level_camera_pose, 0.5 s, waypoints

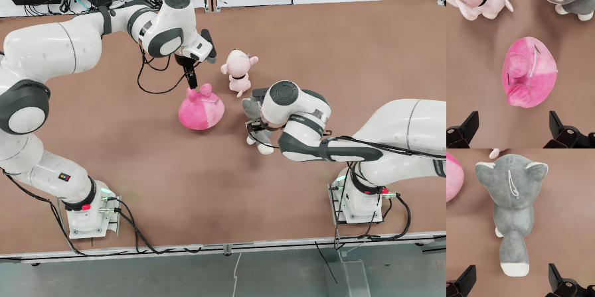R 152 998 485, 2 98 20, 99 -5 12, 89. L -133 951 672, -1 100 -1, 28 -1 -96, 88. Camera 1219, -1 92 38, 100 1 0
R538749371502598520599495512089 L467738418499600499528499404088

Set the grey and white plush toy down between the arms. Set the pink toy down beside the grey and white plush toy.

R537750371503599517599494513089 L466737417500600499528499404089
